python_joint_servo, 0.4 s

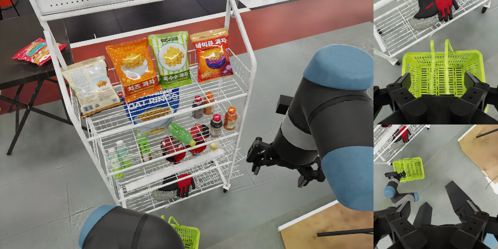R joints -204 -114 97 -73 -90 17, 332 -250 1172, 1 0 -100, -65 -76 -1, 85. L joints -215 -12 105 -210 -88 -2, 562 22 428, 38 -23 -90, -54 -84 -1, 85. Camera 160 24 1656, 60 -23 -77, -37 -93 -1
right.servo_j([-3.553, -1.991, 1.684, -1.279, -1.569, 0.289])
right.gripper.move(0.085)
left.servo_j([-3.761, -0.201, 1.838, -3.669, -1.536, -0.041])
left.gripper.move(0.085)

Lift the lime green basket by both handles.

left.servo_j([-3.776, -0.064, 1.855, -3.846, -1.532, -0.066])
